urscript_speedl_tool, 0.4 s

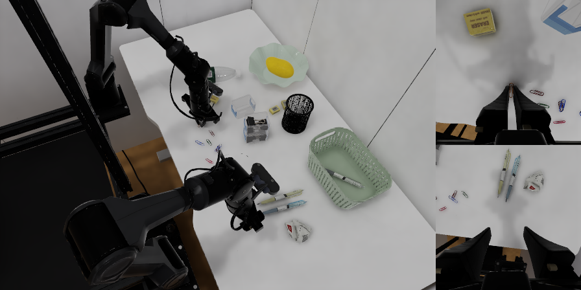R 58 758 300, 17 98 11, 55 0 -84, 63. L -58 871 656, 1 100 -1, 75 -1 -66, 7. Camera 883, -1 84 54, 100 1 0

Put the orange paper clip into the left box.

speedl(in_tool([-0.018, 0.043, 0.013, 0.09, -0.06, -0.16]), a=5) # right
rq_move(92) # right
speedl(in_tool([0.002, -0.001, -0.001, -0.01, 0.00, -0.01]), a=5) # left
rq_move(252) # left
